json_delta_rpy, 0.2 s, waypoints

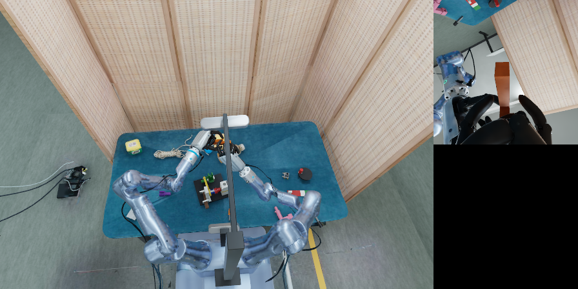R 438 -34 450, 93 30 -21, -11 77 63, 52, tips -36 94 120, -52 132 137, -52 87 95, -55 85 65, -70 83 53. L 469 -14 411, -12 -97 -20, 90 -20 40, 34, tips 22 98 118, 45 122 139, 38 76 82, 48 74 63, 62 70 51. Camera -181 36 1406, 54 -2 -84, -6 -100 -1

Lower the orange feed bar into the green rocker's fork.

{"right": {"position": {"x": 0.2, "y": -0.1, "z": 0.0}, "rotation": {"roll": 0.1, "pitch": 0.0, "yaw": 0.0}, "grip": 0.02, "thumb": {"thumb_x": -0.2, "thumb_y": -0.2, "thumb_z": 0.4}, "index": {"index_x": 0.0, "index_y": -0.4, "index_z": 0.0}}, "left": {"grip": 0.00, "thumb": {"thumb_x": -3.9, "thumb_y": 3.9, "thumb_z": -8.9}, "index": {"index_x": -1.7, "index_y": -13.2, "index_z": -4.6}, "little": {"little_x": -0.1, "little_y": 0.0, "little_z": -0.2}}}
